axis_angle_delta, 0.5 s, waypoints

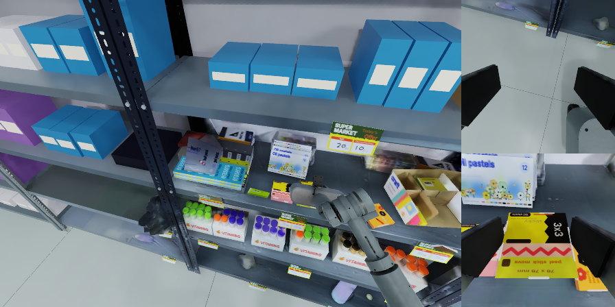R 770 -253 64, 76 -18 -62, -23 -97 0, 77. L 417 406 -278, 43 0 -90, -1 -100 -1, 88. Base. Camera 260 2 679, 74 4 -67, 3 -100 -2

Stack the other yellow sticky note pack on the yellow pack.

right position: 0.0 0.0 -1.4; gripper: 7.2
left position: 0.0 0.0 0.0
